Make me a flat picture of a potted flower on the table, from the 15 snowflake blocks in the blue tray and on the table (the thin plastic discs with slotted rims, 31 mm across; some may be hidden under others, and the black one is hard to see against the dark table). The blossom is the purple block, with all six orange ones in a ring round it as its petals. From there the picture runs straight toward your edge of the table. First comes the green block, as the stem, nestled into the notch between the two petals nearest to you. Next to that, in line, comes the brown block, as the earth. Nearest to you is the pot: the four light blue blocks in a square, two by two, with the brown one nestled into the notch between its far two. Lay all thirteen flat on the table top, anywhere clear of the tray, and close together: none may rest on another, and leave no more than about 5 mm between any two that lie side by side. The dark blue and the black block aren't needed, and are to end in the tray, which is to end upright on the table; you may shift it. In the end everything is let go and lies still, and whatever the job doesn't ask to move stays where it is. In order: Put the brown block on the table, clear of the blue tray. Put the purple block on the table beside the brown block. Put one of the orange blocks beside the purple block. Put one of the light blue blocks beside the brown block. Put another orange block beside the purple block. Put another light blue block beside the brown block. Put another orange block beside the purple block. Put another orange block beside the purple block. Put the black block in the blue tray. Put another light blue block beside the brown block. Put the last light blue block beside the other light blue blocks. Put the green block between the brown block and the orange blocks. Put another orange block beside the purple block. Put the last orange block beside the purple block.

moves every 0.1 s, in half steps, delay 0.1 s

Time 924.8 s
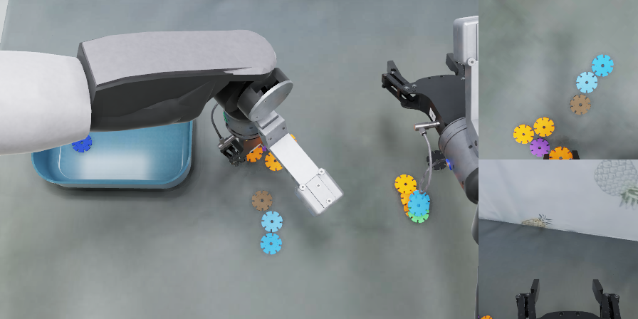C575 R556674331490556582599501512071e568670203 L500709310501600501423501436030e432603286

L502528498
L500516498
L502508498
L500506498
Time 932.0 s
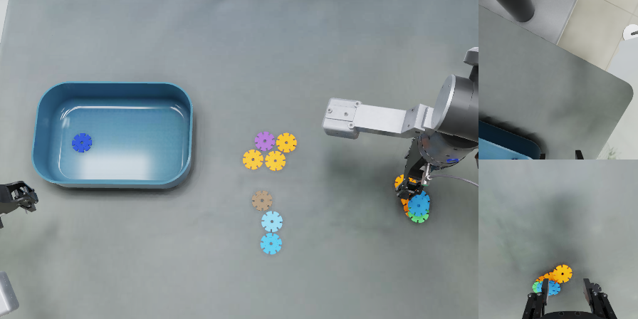C575 R557706301501600500534500594046e608595259 L420688284500600500409500458040e373598223

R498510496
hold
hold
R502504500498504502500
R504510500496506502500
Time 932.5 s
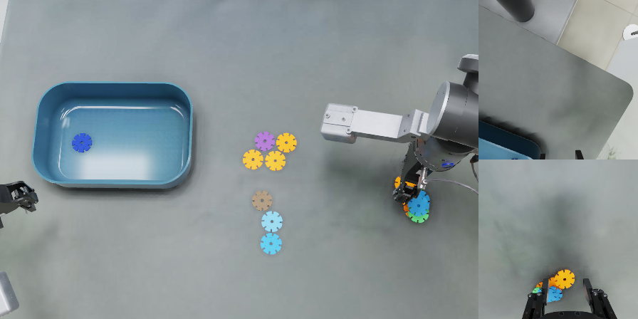C575 R557709300500600499534501594046e608597260 L420688284500600500409500458040e373598223

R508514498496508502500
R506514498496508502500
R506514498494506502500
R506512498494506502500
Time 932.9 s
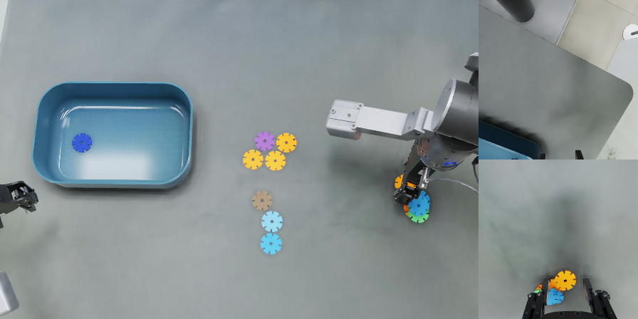C575 R558711300499600496539504592046e608598260 L420688284500600500409500458040e373598223

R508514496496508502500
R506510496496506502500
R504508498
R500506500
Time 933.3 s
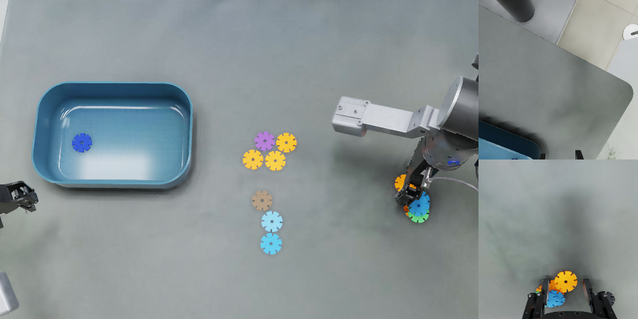C575 R559713299497600494543507590046e608599260 L420688284500600500409500458040e373598223

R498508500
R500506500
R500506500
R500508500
